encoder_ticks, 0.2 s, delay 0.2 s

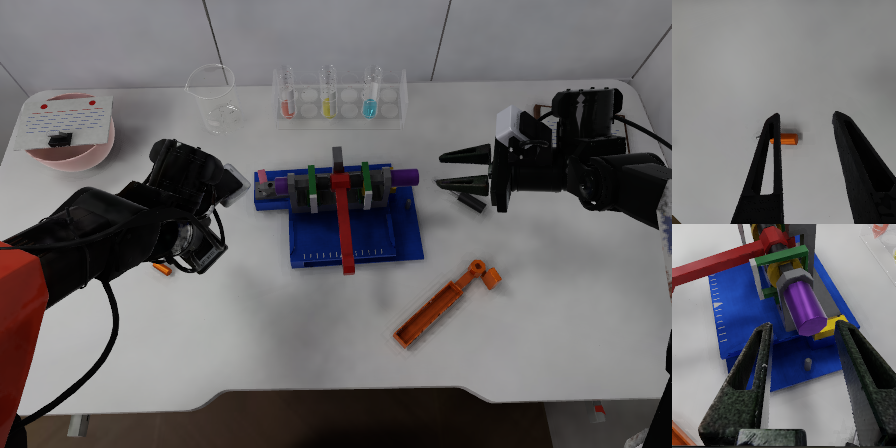R joints 4 121 -79 2 66 -43, 435 -144 143, 22 91 -34, 97 -24 0, 35. L joints -22 108 -76 32 11 24, 363 212 93, 43 3 -90, -63 -71 -32, 29. Camera 68 17 696, 46 -1 -89, -1 -100 0
2091,3420,1146,2075,2795,1560,35,1796,3281,1186,2417,2178,2319,29

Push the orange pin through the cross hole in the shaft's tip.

2091,3420,1146,2075,2795,1560,35,1809,3299,1170,2465,2194,2498,28
